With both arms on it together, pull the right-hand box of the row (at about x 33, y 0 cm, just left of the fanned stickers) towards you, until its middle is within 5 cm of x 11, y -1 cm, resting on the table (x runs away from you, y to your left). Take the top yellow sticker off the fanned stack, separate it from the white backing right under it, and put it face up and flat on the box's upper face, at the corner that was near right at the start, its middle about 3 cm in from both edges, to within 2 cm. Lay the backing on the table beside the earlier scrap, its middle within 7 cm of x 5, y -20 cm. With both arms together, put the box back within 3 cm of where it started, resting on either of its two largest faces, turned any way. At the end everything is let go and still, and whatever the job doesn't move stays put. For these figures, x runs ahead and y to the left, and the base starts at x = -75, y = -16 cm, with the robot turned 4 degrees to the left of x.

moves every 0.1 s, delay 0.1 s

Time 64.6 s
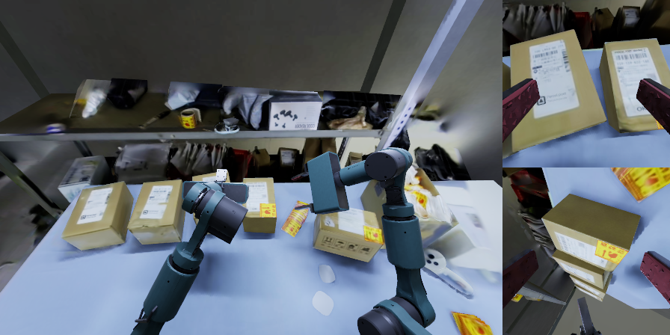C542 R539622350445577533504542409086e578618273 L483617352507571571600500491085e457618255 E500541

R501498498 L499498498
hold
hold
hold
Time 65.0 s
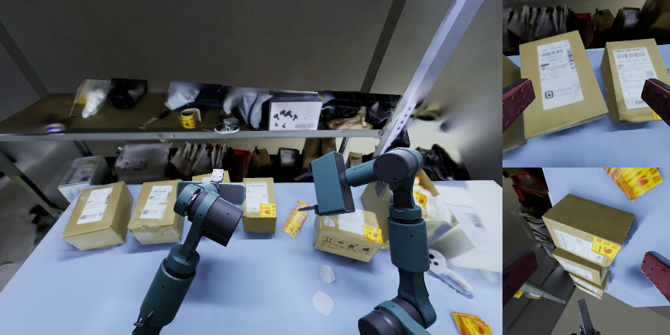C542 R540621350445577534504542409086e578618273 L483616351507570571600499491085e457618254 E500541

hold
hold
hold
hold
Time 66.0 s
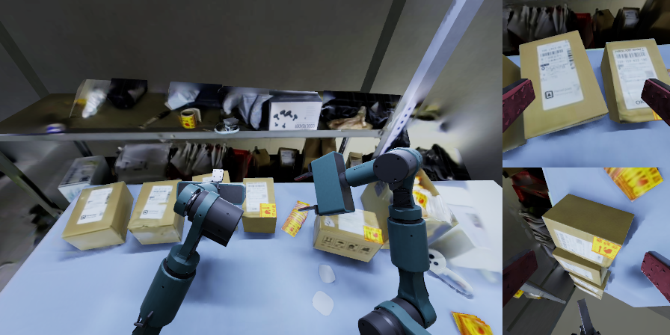C542 R539621350445577534504542409086e578618273 L483616351507570571600499491085e457618254 E500541

done
